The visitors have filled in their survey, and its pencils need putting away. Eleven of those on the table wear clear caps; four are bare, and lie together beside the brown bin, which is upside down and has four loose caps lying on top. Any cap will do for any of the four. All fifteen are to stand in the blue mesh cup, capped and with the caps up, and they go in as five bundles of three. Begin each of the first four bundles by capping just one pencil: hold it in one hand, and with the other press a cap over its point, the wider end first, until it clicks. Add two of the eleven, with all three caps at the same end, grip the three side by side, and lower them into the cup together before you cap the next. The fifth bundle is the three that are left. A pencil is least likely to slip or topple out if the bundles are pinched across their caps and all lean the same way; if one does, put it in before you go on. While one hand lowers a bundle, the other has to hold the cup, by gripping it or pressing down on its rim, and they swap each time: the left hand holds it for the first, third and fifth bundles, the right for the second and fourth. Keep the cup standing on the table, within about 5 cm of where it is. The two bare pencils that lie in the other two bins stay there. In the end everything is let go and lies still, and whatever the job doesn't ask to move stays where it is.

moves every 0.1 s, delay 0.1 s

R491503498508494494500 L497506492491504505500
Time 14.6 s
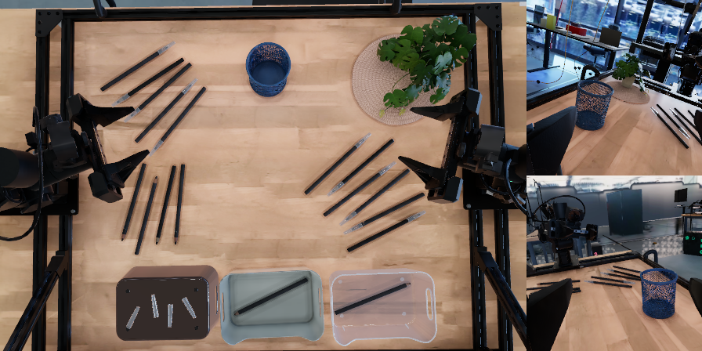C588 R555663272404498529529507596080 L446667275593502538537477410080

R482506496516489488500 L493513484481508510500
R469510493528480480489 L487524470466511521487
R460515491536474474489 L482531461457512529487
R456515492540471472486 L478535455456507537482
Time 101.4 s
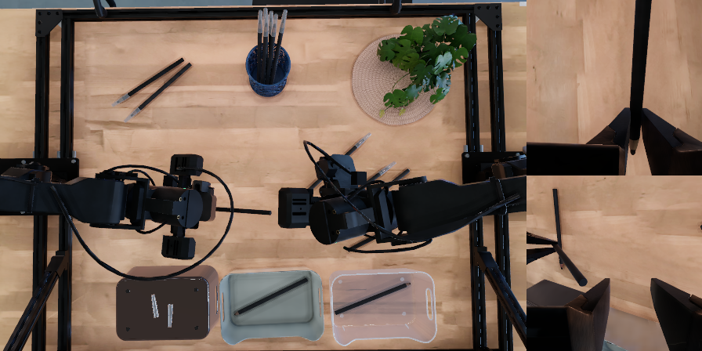C588 R513681242446584501584554498027 L475697242556583491469510405007

L535487513532540477493
L535488514535537477493
R496503500500500509500 L534488514539534478493
R492507500500500518500 L534488514542532478493
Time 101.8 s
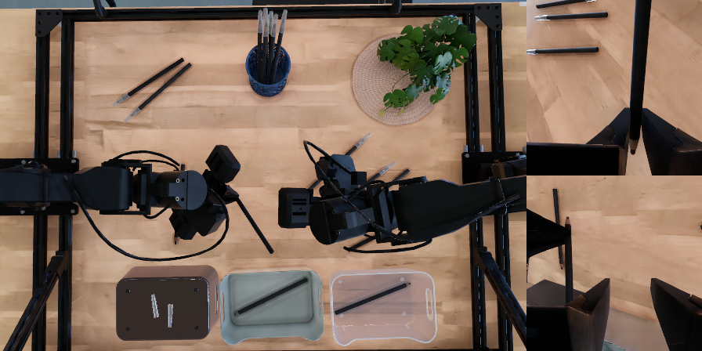C588 R513682242444583501583556498027 L487693247573568493441556442007

R488513500501500527500 L533490514544528480493
R486514500501500533500 L533491513544525481493
R480517501501500524500 L525497507526514489493
R475518502500500513500 L517503503508504497493
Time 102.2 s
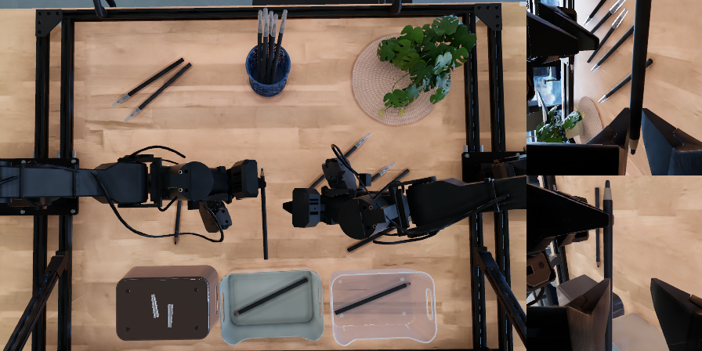C588 R505688242416554501554584498027 L500690253585552499448585502007

R478514501500500504500 L508503499
R484509500 L502502499
R492503500
R498502500
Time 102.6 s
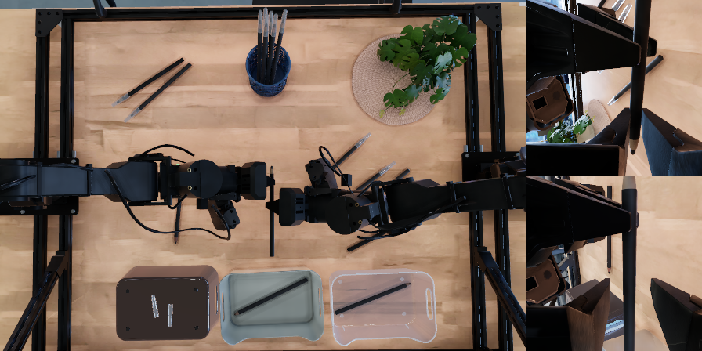C588 R499692242415553501553585498027 L502691253585552499448585500007

hold
hold
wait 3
R500500501500500500489
R500499501500500501489
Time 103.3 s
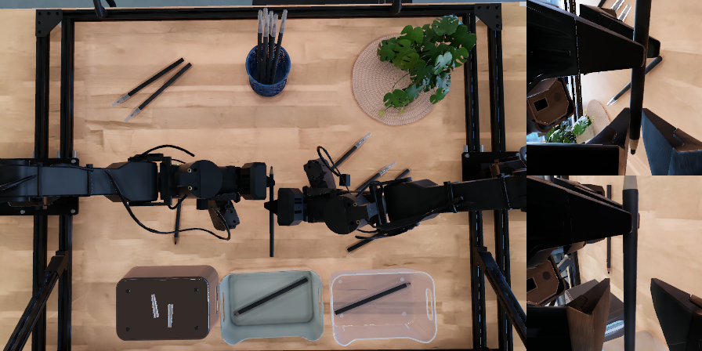C588 R499692242415553501553585498021 L501691253585552499448585500007

R501500500500500500476
R500500499500500500482
R500500500500500500492
R500500500500500500492
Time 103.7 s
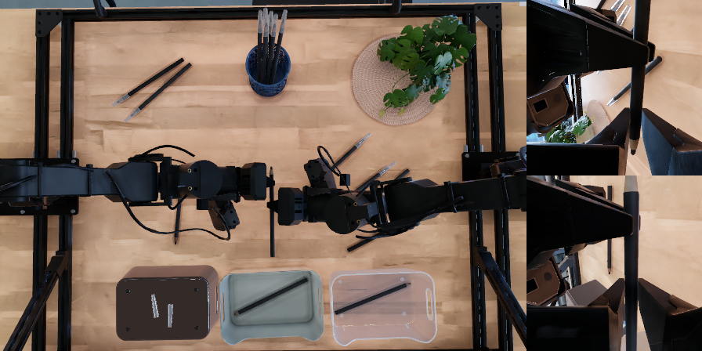C588 R499692242415552501552585498008 L501691253585552499448585500007

R500500500500500500492
L500500500501501500515
L500500501500500500515
L500500500500500500513
hold
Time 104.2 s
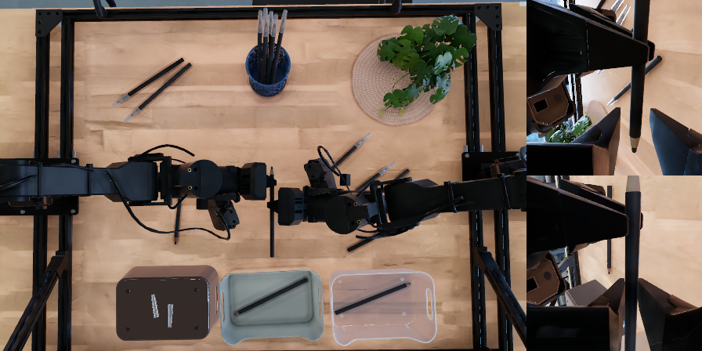C588 R500692242415552501552585498008 L501691253585552499448585501021

hold
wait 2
L489494499
L477488498
L463489480499498510500
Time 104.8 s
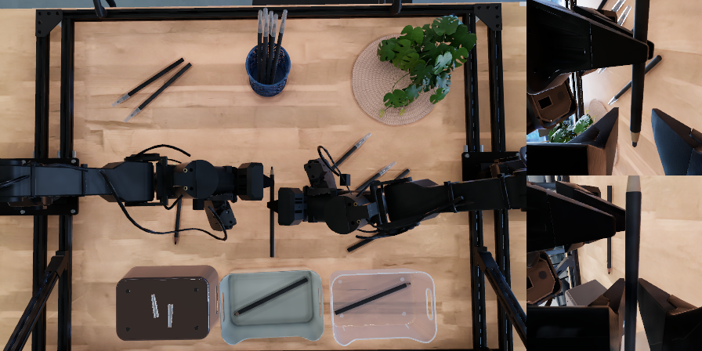C588 R500692242415552501552585498008 L497688252585552499448585501021

L455493463498497521500
L451496452498496526500
L452499450499496527500
L453498448499496526500
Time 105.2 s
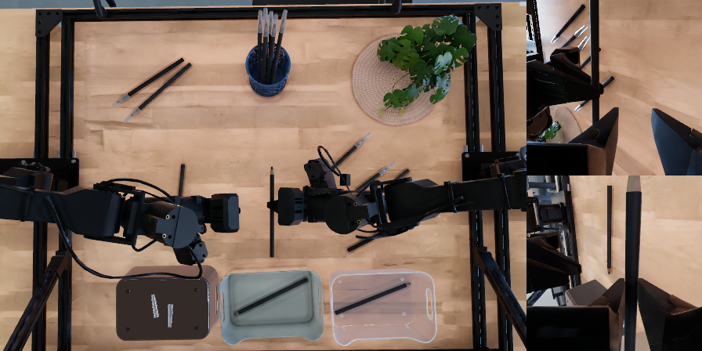C588 R500692242415552501552585498008 L477686232561579500421561496021

L452497449498496527500
L451498449498496527505
L452497448498496527505
L452498448499496527500
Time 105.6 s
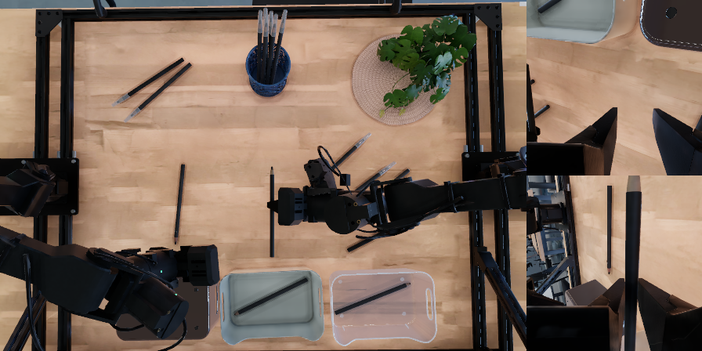C588 R500692242415552501552585498008 L458684211528596501405528490026

L452497448499496527500
L462497458499497521500
L472498469499497515500
L487499486499499507500
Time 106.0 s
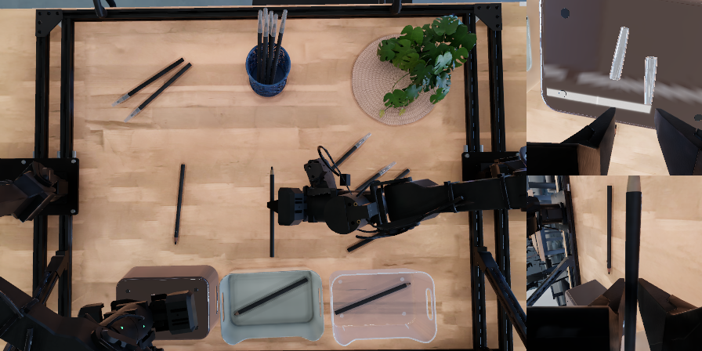C588 R500692242415552501552585498008 L445683196503600500401503486026

L496500495
hold
hold
hold
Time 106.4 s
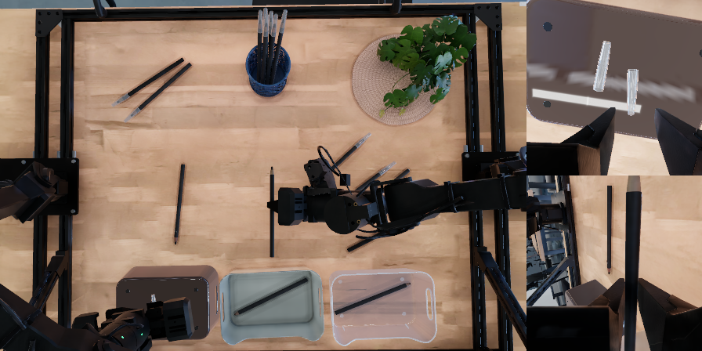C588 R500692242415552501552585498008 L444683195501600500401501485026

hold
L500507498
L500514495
L500522495
L500526496
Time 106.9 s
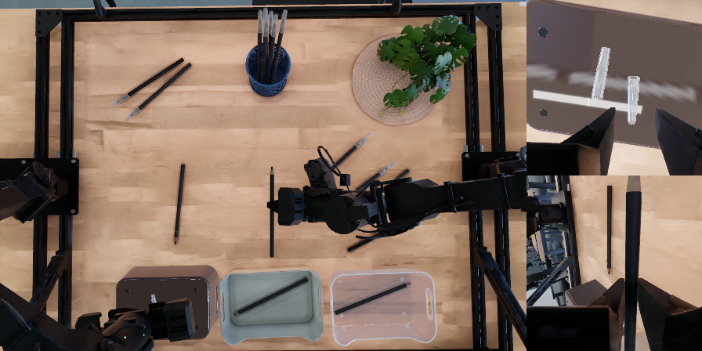C588 R500692242415552501552585498008 L444688194501600499401501486026

L500519498
L500510499
L500503500500500500474
L500501501501500501474
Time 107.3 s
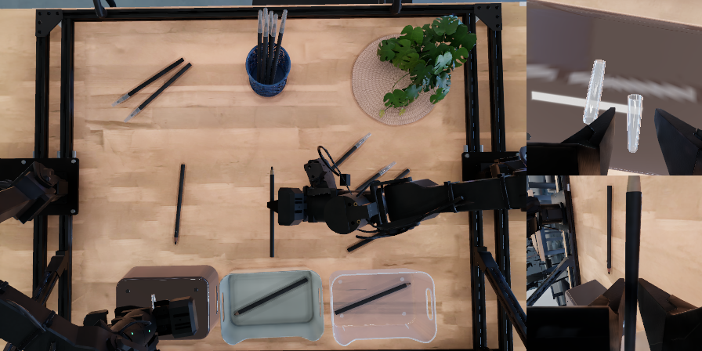C588 R500692242415552501552585498008 L444693193501600500401501486012

L500500500500500501485
L500500500500499500491
L500501500500500500491
L500500501500500500491
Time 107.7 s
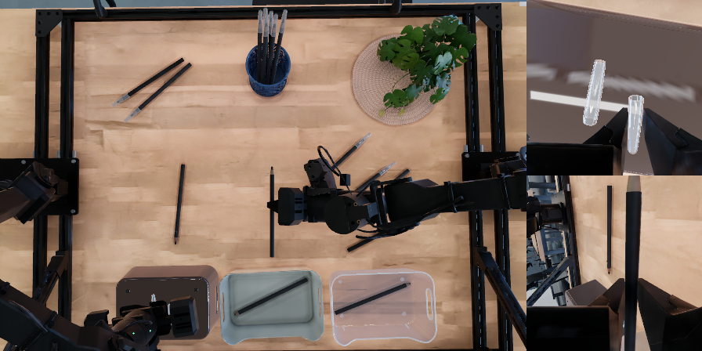C588 R500692242415552501552585498008 L444693193501600500401501485009

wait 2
L501488503
L503476506
L519478527501501490491
L532487547501503481491
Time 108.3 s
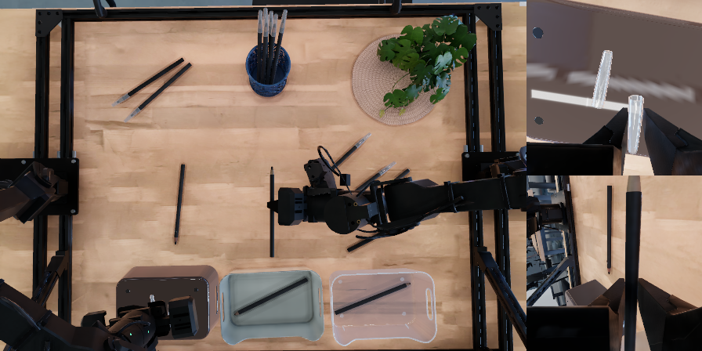C588 R500692242415552501552585498008 L448686200508600500401508486009

L540496559502503476491
L540498560502503477491
L539499560502503478491
L540498560502503478491
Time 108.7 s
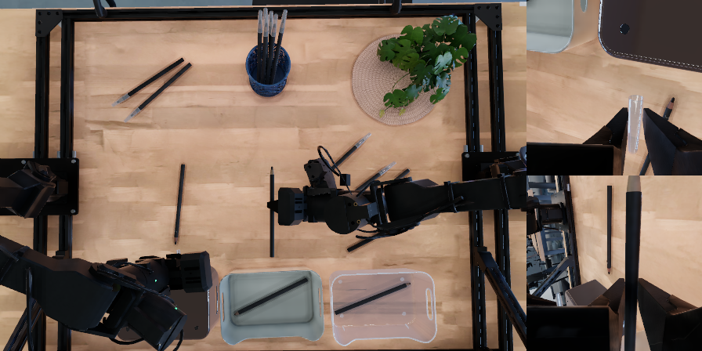C588 R500692242415552501552585498008 L462686221535594501407535490009

L539498559501503478491
L539498559501503478491
L538497559502503478491
L538496559502503478491
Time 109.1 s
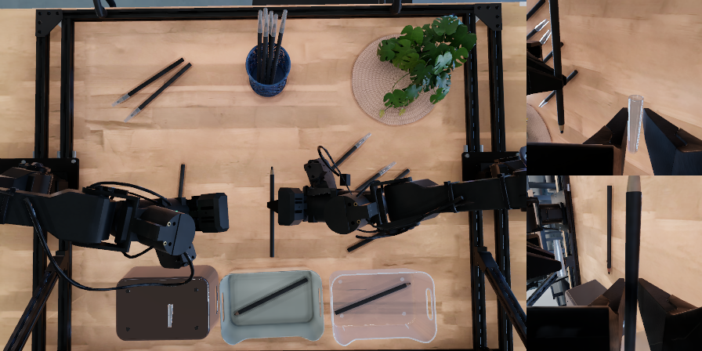C588 R500692242415552501552585498008 L477686246561579501421561495009

L538497559502504478491
L538497559502504478491
L539503546501503481491
L541510534501502485491
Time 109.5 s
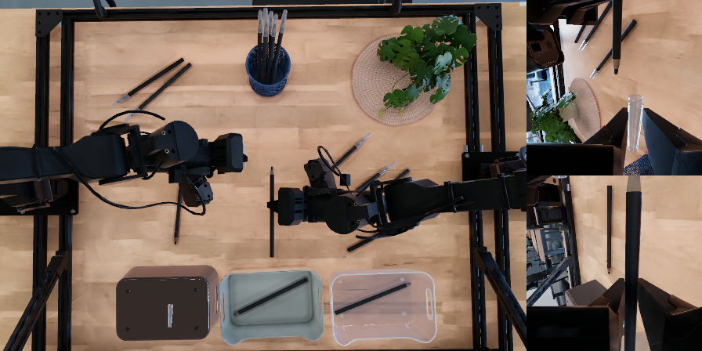C588 R500692242415552501552585498008 L494687270583556499444583500009

L533513513500502492491
L523512501501501497491
L511507496
L503503499
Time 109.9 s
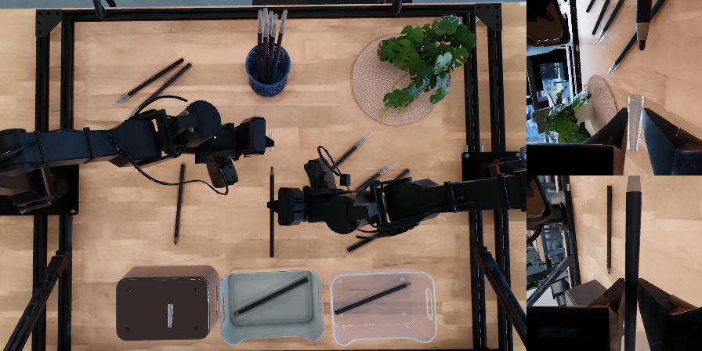C588 R500692242415552501552585498008 L502691271585552499448585502009

hold
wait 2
L500500496
L500501491
L500502483
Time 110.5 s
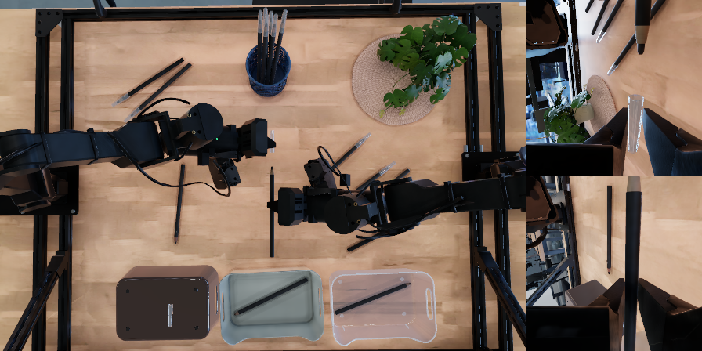C588 R500692242415552501552585498008 L502691270585553499448585502009

L500500478
L499499477
L499499479
L499499480499500500491
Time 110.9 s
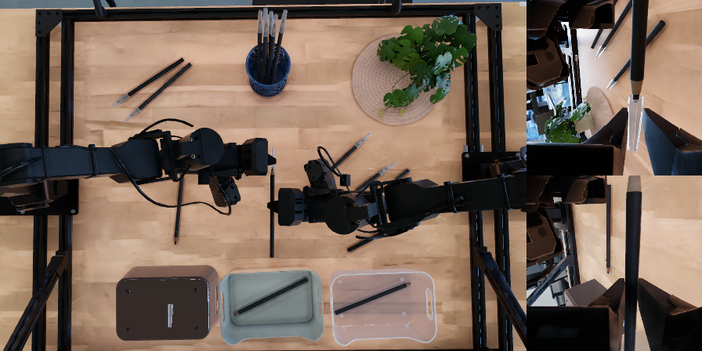C588 R500692242415553501553585498008 L502691260585552498448585501009

L499499480
L499500484
L499500488
L500500493
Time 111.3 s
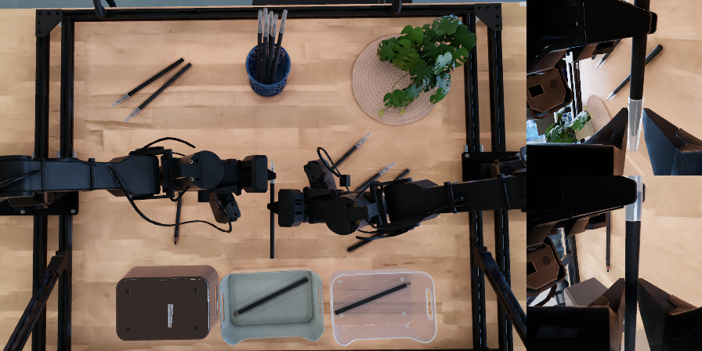C588 R500692241415553500553585499008 L502691256585552500448585501009

L500500496
R500500502 L500499497
R500500502 L500499497
L500500497
L500500497
L500499497
L500499497
L500500497
L500500497
R500500500 L500499499499501500515
R500500498 L500499500499501500515
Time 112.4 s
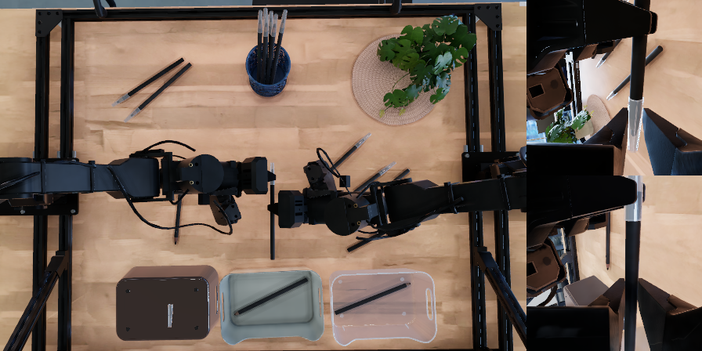C588 R500692242415553501553585499008 L502691255585553499447585500016

L501499500500501500512
R499499498
R509503503497505494493 L488492503
R519506508493510488493 L476485505
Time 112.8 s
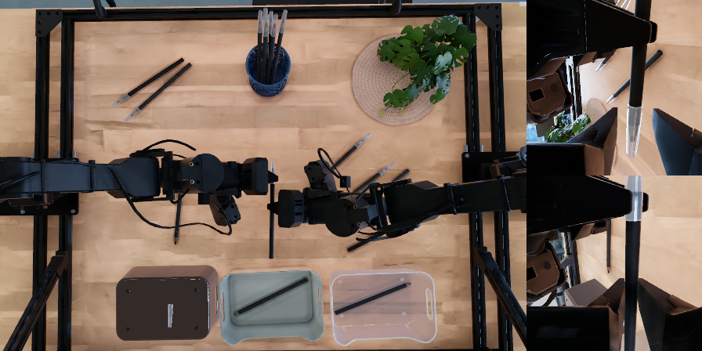C588 R500692242416554503554584497008 L501690255585553499447585501023

R537512515488520478493 L478486525482488495496
R549516520483526470493 L487489542464475491500
R556518523481530466493 L493492555455467489491
R558518522481530465493 L496493556455468489493
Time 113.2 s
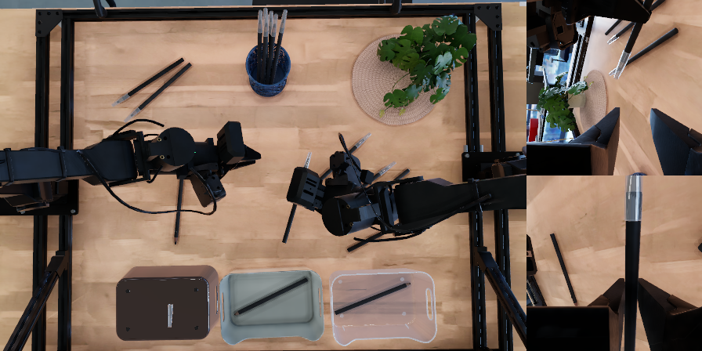C588 R519698250446583513574554460008 L494686270589544506463581455017

R557515521482529466493 L496496557455468489492
R557516521482529466493 L496495557455468489495
R544513515485523474493 L497495557456468489494
R531508510489516482493 L497495558456468488500
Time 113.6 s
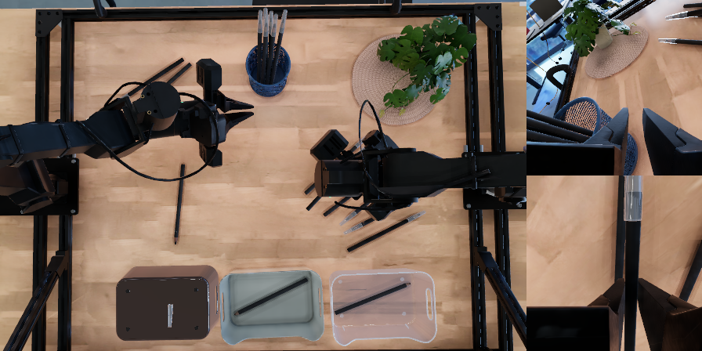C588 R541704259494600503563506423008 L492684295589538525513532406004

R515504504495507491493 L497497546464474491494
R505501500499502497493 L498497534473481493500
R499500498 L499498517487491497500
L500499506496497499500
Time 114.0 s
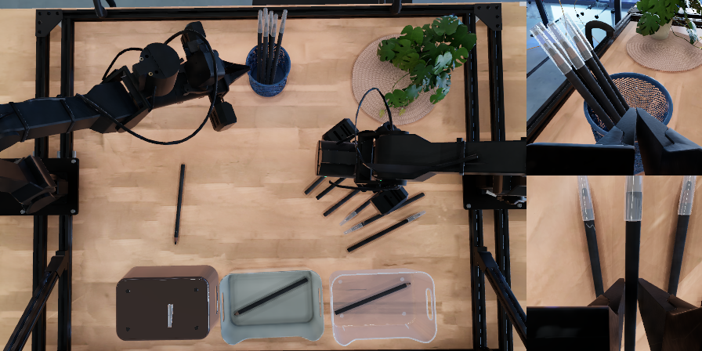C588 R544705260499600500560501420008 L491683307585540534537500407000

hold
hold
hold
hold
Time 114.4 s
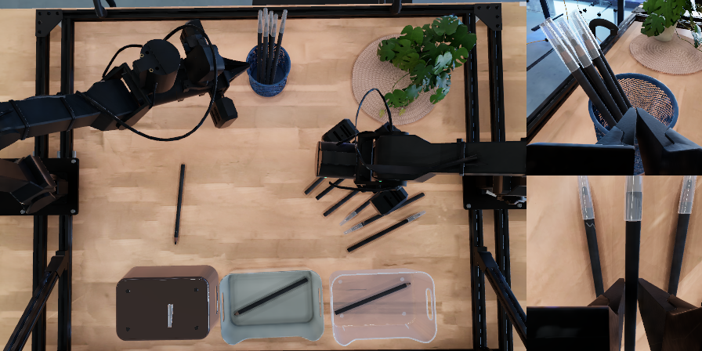C588 R544705260499600500560501420008 L491683307585540534537500407000

R499506499
R499513497
R499521496
R499526497
R499519498
